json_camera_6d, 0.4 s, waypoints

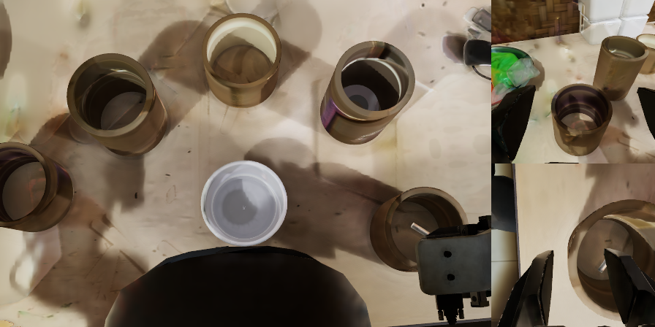R 200 107 619, -43 19 88, -6 -98 18, 38. L -279 61 526, 28 -87 40, 96 28 -7, 82. Camera 710, 0 -17 -99
{"right": {"position": [0.200, 0.107, 0.619], "rotation": [-0.900, -0.021, -0.435, -0.063, -0.982, 0.178], "gripper": 0.038}, "left": {"position": [-0.279, 0.061, 0.526], "rotation": [0.052, -0.406, -0.912, 0.959, 0.276, -0.068], "gripper": 0.082}}

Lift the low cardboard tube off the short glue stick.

{"right": {"position": [0.201, 0.112, 0.636], "rotation": [-0.900, -0.023, -0.436, -0.063, -0.982, 0.180], "gripper": 0.038}, "left": {"position": [-0.279, 0.061, 0.526], "rotation": [0.052, -0.406, -0.912, 0.959, 0.276, -0.068], "gripper": 0.082}}
